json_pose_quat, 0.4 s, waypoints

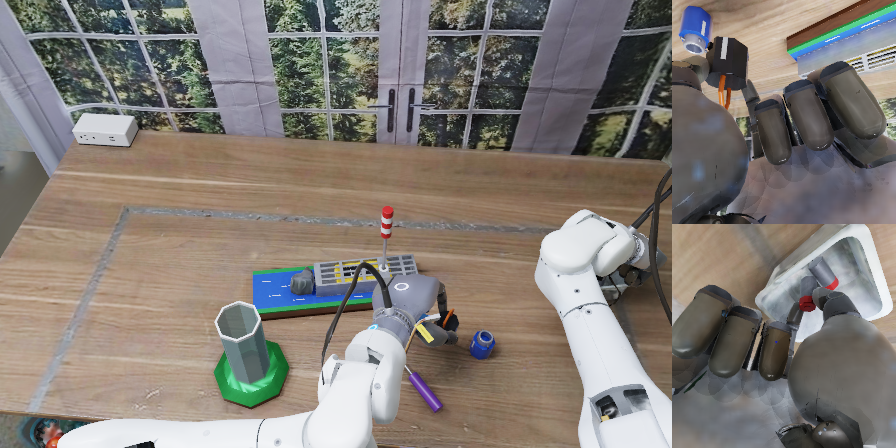R 615 -526 43, 0 0 -100, -15 99 0, 13, tips -53 -151 228, -52 -174 229, -27 -144 133, -6 -146 124, 10 -148 125. L 450 -192 126, 8 -41 -91, 98 19 0, 34, tips -64 142 223, -63 187 224, -29 150 123, -9 152 120, 9 156 115. Camera 20 -27 878, 65 1 -76, 2 -100 0
{"right": {"position": [0.615, -0.526, 0.043], "rotation": [0.001, 0.077, -0.997, -0.002], "gripper": 0.013, "thumb": [-0.053, -0.151, 0.228], "index": [-0.052, -0.174, 0.229], "middle": [-0.027, -0.144, 0.133], "ring": [-0.006, -0.146, 0.124], "little": [0.010, -0.148, 0.125]}, "left": {"position": [0.450, -0.192, 0.126], "rotation": [0.167, 0.619, 0.755, -0.138], "gripper": 0.034, "thumb": [-0.064, 0.142, 0.223], "index": [-0.063, 0.187, 0.224], "middle": [-0.029, 0.150, 0.123], "ring": [-0.009, 0.152, 0.120], "little": [0.009, 0.156, 0.115]}}

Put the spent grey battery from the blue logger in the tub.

{"right": {"position": [0.614, -0.527, 0.043], "rotation": [0.000, 0.073, -0.997, -0.002], "gripper": 0.026, "thumb": [-0.056, -0.146, 0.230], "index": [-0.054, -0.177, 0.230]}, "left": {"rotation": [0.167, 0.620, 0.754, -0.139], "gripper": 0.000}}
